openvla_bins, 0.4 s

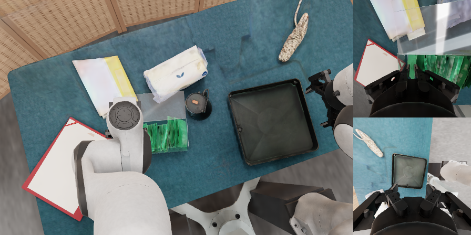R 367 -27 732, 0 22 98, 33 92 -21, 85. L -166 62 935, -15 20 97, 99 -4 17, 15. Camera 1022, 0 -20 -98

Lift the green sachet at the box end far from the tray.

128 128 128 128 128 128 255 124 127 126 127 123 127 46
